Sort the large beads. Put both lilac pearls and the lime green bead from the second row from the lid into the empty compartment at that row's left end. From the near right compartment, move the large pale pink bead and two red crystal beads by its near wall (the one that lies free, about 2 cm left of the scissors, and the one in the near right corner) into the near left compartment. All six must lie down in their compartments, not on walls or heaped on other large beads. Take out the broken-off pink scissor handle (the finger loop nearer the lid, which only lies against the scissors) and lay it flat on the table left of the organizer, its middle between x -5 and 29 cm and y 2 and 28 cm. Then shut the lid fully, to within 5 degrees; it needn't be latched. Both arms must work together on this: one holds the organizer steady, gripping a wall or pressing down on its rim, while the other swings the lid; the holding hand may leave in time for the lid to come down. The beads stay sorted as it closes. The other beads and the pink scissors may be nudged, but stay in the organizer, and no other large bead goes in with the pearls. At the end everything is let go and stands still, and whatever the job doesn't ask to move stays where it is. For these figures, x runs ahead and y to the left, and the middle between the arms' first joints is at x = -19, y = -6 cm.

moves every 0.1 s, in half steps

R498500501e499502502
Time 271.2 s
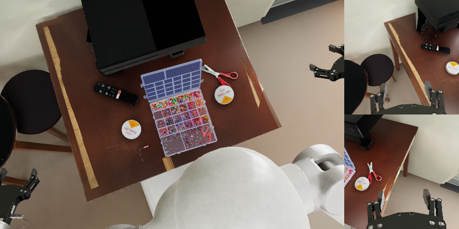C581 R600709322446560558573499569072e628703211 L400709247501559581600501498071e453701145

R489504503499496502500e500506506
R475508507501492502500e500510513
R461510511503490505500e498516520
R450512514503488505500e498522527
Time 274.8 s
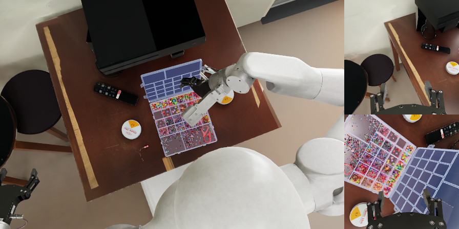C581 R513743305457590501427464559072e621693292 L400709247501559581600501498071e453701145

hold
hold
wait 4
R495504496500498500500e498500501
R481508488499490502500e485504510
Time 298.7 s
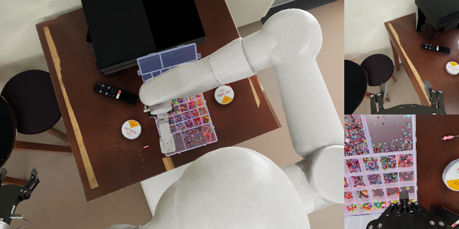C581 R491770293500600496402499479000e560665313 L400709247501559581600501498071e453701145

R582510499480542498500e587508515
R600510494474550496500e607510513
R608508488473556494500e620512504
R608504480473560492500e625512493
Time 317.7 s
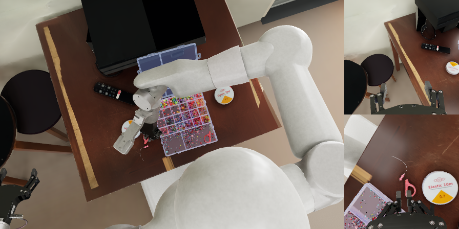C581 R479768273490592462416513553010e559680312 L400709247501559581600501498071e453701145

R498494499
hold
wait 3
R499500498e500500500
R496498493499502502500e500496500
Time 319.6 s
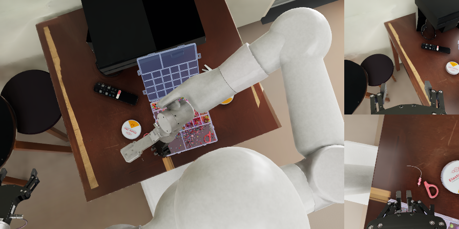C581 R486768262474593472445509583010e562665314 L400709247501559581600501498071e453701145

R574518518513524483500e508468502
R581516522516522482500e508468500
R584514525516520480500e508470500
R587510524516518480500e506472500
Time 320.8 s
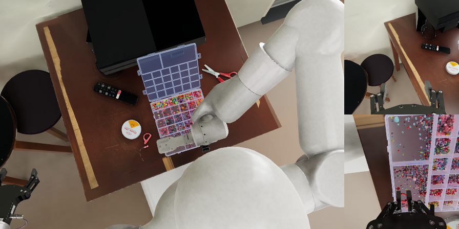C581 R523772271500600500472500596010e566653314 L400709247501559581600501498071e453701145

hold
hold
hold
hold
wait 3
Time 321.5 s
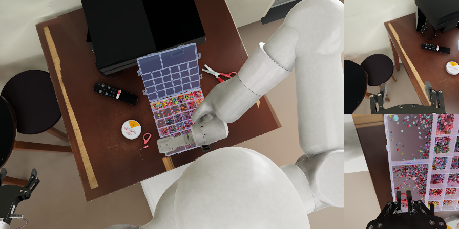C581 R523772272500600500472500596010e566654314 L400709247501559581600501498071e453701145

R499510496500500500490
R498520491500502500490
R500524492
R502520494e515542506
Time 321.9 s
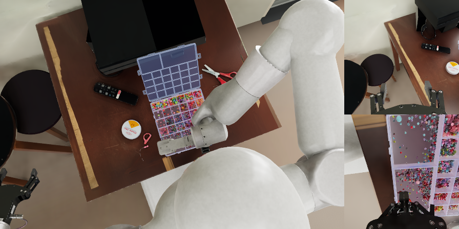C581 R523775271500600501472499596000e565657314 L400709247501559581600501498071e453701145

R502514494e521542506
R501510488
R500508494
R498510499
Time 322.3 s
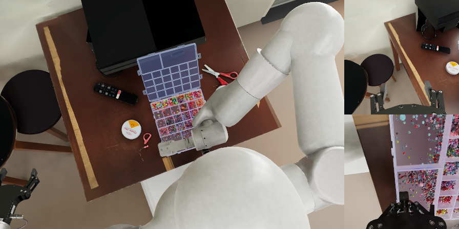C581 R523777269500600501472499596000e567662315 L400709247501559581600501498071e453701145

R496506505e518524501
R497504512e524522503
R495504515
R494502521
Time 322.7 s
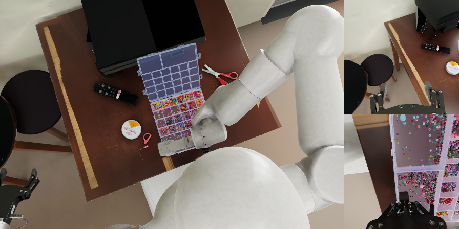C581 R523778270500600499472501596000e570665315 L400709247501559581600501498071e453701145

R494494521
R494486519
R498490506502500501514
R500494492500500500511
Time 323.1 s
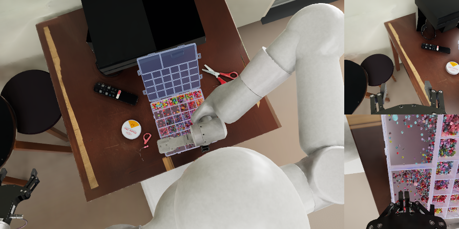C581 R523776272500600500472500596007e571664315 L400709247501559581600501498071e453701145

R500502492500500500508
R497508495
R498510499e504518499
R500510500e506518500
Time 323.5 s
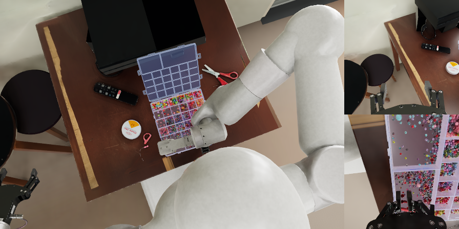C581 R523778271500600500472500596011e570665315 L400709247501559581600501498071e453701145

R498506499500502500489
R498504499500500500489
hold
hold
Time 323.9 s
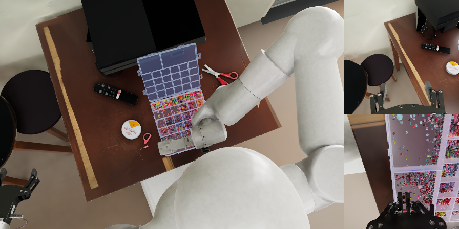C581 R523778270500600500472500596005e571666315 L400709247501559581600501498071e453701145

R497488503
R496476505
R496468507
R496468507
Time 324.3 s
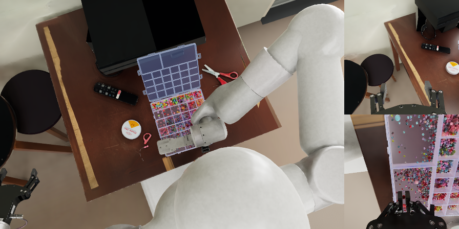C581 R523774271500600500472500596005e572664315 L400709247501559581600501498071e453701145

R496474505
R499486504
R499494502
hold
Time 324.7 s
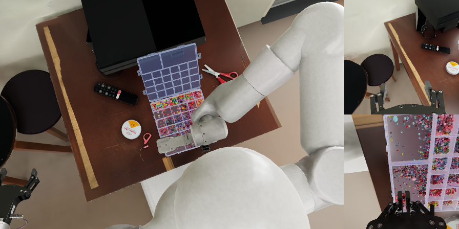C581 R523772272500600500472500596005e572661315 L400709247501559581600501498071e453701145

hold
R487498500500496500496e490496499
R456500500499484502496e459492496
R421504500499470504496e422486489
R401502496501462502496e399480481
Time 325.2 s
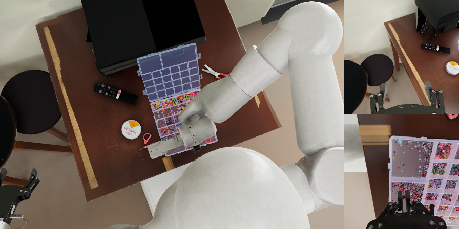C581 R512772271499600499458501591005e563660314 L400709247501559581600501498071e453701145

R402498492504462501496e396480471
R417496486502466499496e409484469
R447496490503478497496e440490476
R476498497502492499496e474496488
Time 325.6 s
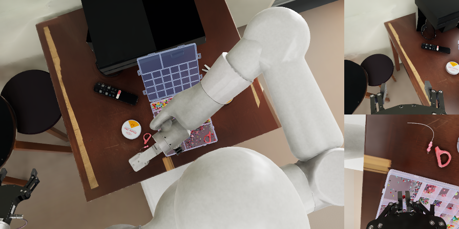C581 R499772269500600500442500581005e547657309 L400709247501559581600501498071e453701145

R494500500
hold
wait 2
R498510501
R499520502
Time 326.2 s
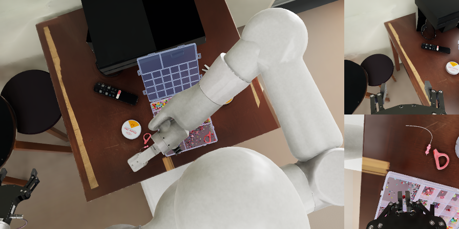C581 R498773269500600500441500581005e546658309 L400709247501559581600501498071e453701145

R502524499
R503522497
R502518499
R502514499
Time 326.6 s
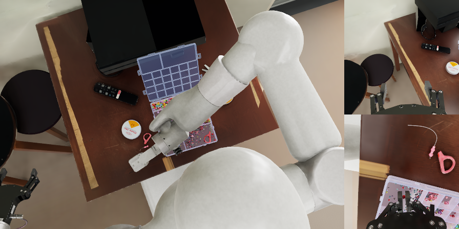C581 R498777269500600500441500581005e546661309 L400709247501559581600501498071e453701145

R500512500
R500508500500500500514e505514504
R502504499500500500506e507512504
hold
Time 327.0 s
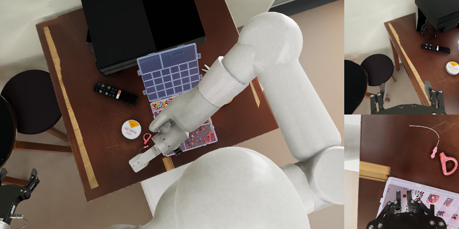C581 R498777268500600500441500581010e546662309 L400709247501559581600501498071e453701145

hold
hold
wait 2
R502492501
R502482501
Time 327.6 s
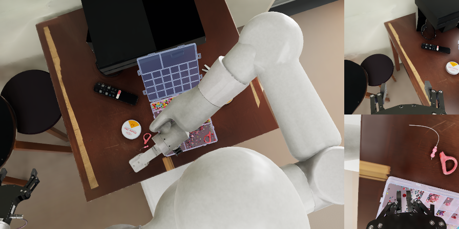C581 R498777268500600500441500581009e546662309 L400709247501559581600501498071e453701145

R499472502
R498468501
R499468502
R499482502
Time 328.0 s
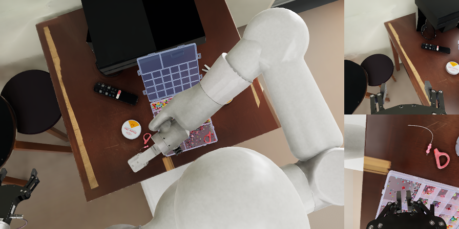C581 R498771268500600500441500581009e547658309 L400709247501559581600501498071e453701145

R500494500
R502498499e497490497
Re497490497
hold
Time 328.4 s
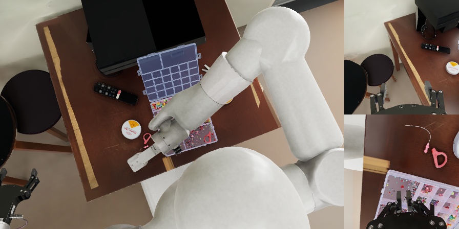C581 R498771269500600500441499581009e547657309 L400709247501559581600501498071e453701145

hold
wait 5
R499500502499498502500e500498500
R499500504501492504500e502494501
R499502510503486505500e502488501
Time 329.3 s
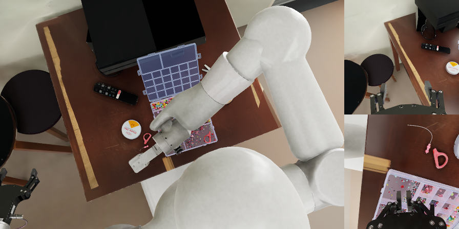C581 R498771269498600500438498578009e548656309 L400709247501559581600501498071e453701145

R501502511502480507500e504482499
R505502512502474509500e506476500
R511500512502468507500e511472499
R521500514503464505500e511470499
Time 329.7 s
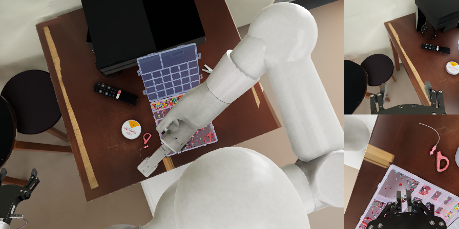C581 R499771271492600501423494563009e549651309 L400709247501559581600501498071e453701145

R528500510501460502500e513468498
R538498511501458498500e513466498
R547498512501458496500e511468497
R550498515504460493500e512470495
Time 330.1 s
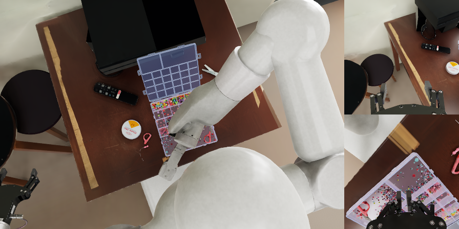C581 R507771273494600499407494536009e551645309 L400709247501559581600501498071e453701145

R550496515503464490500e509474497
R544496513502470492500e509478497
R536496513502476494500e509482498
R523498507502486494500e504490499
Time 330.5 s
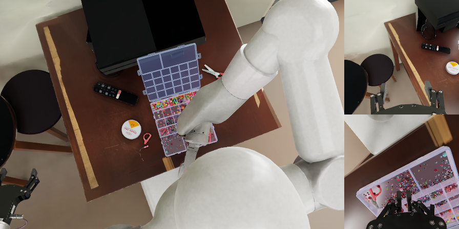C581 R515771275499600500401499516009e552641308 L400709247501559581600501498071e453701145

R509498505e502496499
hold
hold
hold
hold
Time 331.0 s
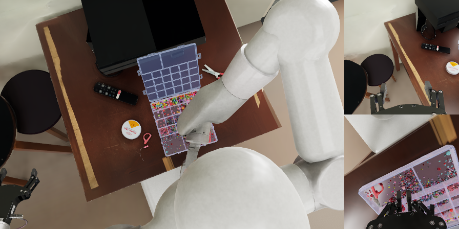C581 R516771275500600500401500516009e553642308 L400709247501559581600501498071e453701145

R499512502
R499524502
R502532501e515548519
R502528501e525552522
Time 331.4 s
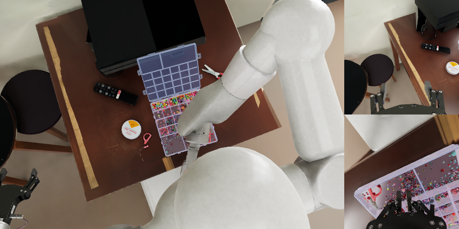C581 R516775276500600501401500514009e553646310 L400709247501559581600501498071e453701145

R500520494
R499512496
R509506498e531526513
R519502499e545528517
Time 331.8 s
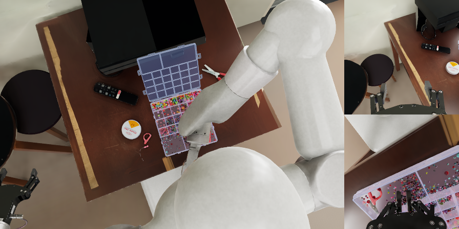C581 R518777276500600501401500514009e557651312 L400709247501559581600501498071e453701145

R527502487
R524502488
R521502492
R514502496e529518509
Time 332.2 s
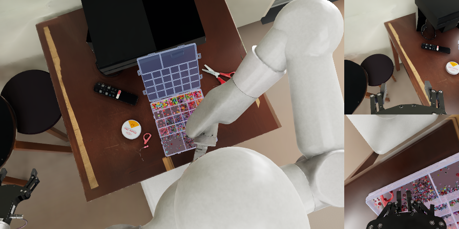C581 R522777275500600501401500515009e561653313 L400709247501559581600501498071e453701145

R505500497498488501500e523514507
R500500492493478502500
R501500498494474500500
R503500503496474499500
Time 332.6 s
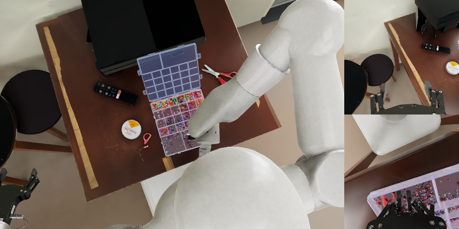C581 R522777273499600496400499499009e563653314 L400709247501559581600501498071e453701145

R501500504500472500500e506504502
R501502502500470500500e508510502
R499502496498470499500
R500502500500470500500
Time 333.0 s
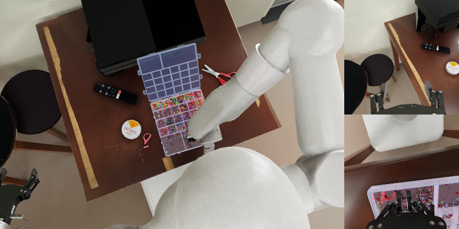C581 R522777273500600496403499476009e563653314 L400709247501559581600501498071e453701145

R499504502501482498500e510514503
R499506504e522530509
R499508498498502501491
R501506498499502502491
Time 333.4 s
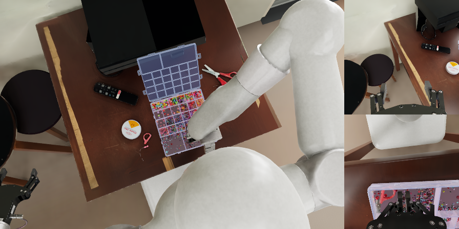C581 R522778274501600497404500471005e565656314 L400709247501559581600501498071e453701145

hold
Re512514503
R497492503e522510504
R496480507
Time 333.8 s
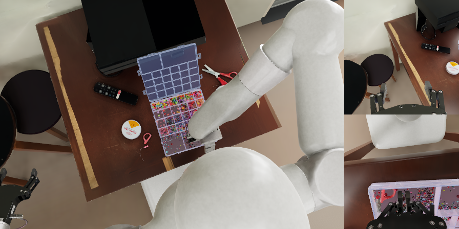C581 R522777274501600497404500472005e567657315 L400709247501559581600501498071e453701145

R491474510
R492472512
R492472512e529498502
R493480508e528510504
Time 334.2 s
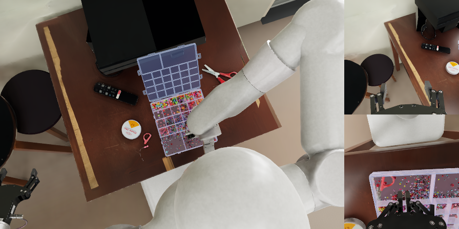C581 R521772276501600497404500472005e570655315 L400709247501559581600501498071e453701145

R496494501
hold
hold
hold
hold
